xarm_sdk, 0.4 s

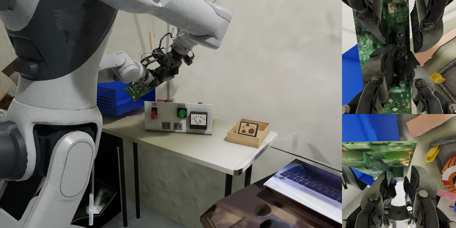R 481 55 178, -3 57 -82, -8 -82 -56, 31. L 450 66 165, 91 16 -38, -10 -82 -57, 13. Camera -517 -756 445, 75 58 -32, 61 -79 0
right.set_servo_cartesian([480.9, 54.6, 177.8, -145.6, 4.0, -2.9])
right.set_gripper_position(222)
left.set_servo_cartesian([449.6, 65.6, 164.7, -123.8, -46.9, -54.3])
left.set_gripper_position(94)

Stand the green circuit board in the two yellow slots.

right.set_servo_cartesian([481.4, 53.0, 176.9, -146.0, 3.7, -2.3])
right.set_gripper_position(0)
left.set_servo_cartesian([449.9, 65.7, 165.4, -123.6, -47.1, -54.3])
left.set_gripper_position(0)
